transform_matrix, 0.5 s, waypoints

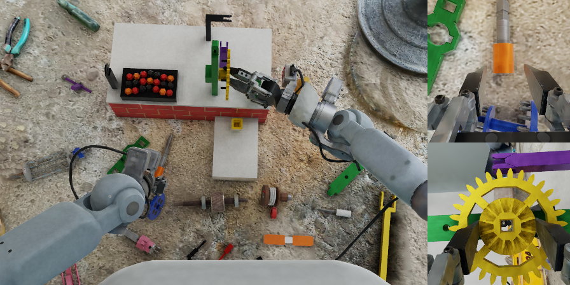R 523 -22 214, 45 89 0, 1 -1 -100, 56. L 331 153 44, 33 -11 -94, -28 -96 1, 40. Camera 104 12 1201, 26 0 -97, -1 -100 0
right matrix: 0.894 0.005 0.447 0.523 -0.447 -0.005 0.894 -0.022 0.007 -1.000 -0.002 0.214; gripper: 0.056
left matrix: 0.902 -0.281 0.327 0.331 -0.260 -0.959 -0.109 0.153 0.345 0.013 -0.939 0.044; gripper: 0.040

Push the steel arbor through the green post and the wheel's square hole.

right matrix: 0.894 0.005 0.448 0.523 -0.448 -0.005 0.894 -0.022 0.007 -1.000 -0.002 0.214; gripper: 0.015
left matrix: 0.900 -0.287 0.330 0.341 -0.268 -0.958 -0.101 0.154 0.345 0.003 -0.939 0.017
